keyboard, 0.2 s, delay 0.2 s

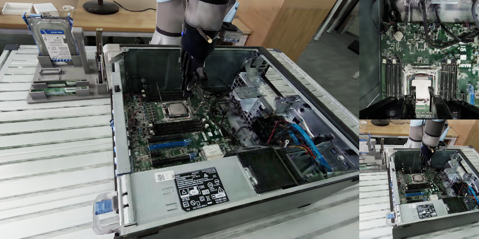R 67 306 390, 0 100 0, 25 0 -97, 19. Camera 410, 11 73 67, 99 -15 0

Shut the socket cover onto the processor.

> d12 r2 w3 x19
